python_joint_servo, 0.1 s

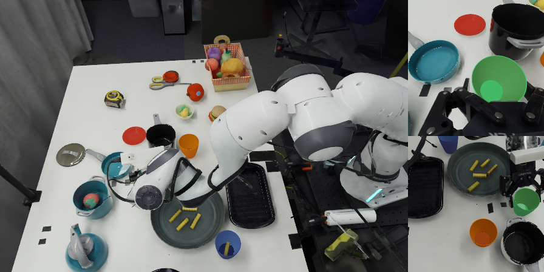R joints 10 59 -14 -81 -48 132 -59, 720 -140 46, 9 -70 -71, -99 -13 0, 88. Camera 584 453 974, -6 -62 -78, -100 9 0
arm.servo_j([0.180, 1.024, -0.239, -1.413, -0.835, 2.303, -1.025])
arm.gripper.move(0.088)

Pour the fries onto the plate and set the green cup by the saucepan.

arm.servo_j([0.172, 0.966, -0.209, -1.450, -0.808, 2.291, -1.061])
